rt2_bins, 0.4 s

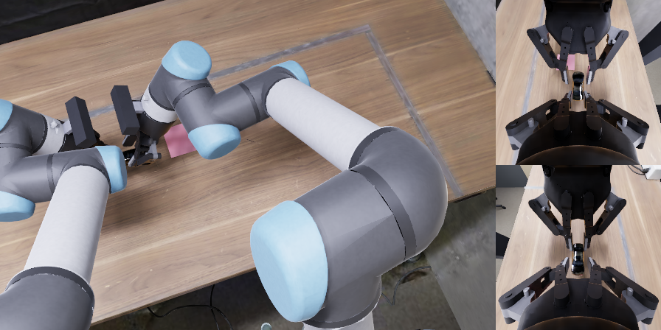R 580 100 116, 1 51 -86, 100 -1 0, 40. L 580 148 118, 0 -50 -87, -100 0 0, 23. Camera 36 49 1135, 39 -14 -91, -34 -94 0

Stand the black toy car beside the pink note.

0 129 128 128 128 128 128 135 128 128 128 128 128 128 254
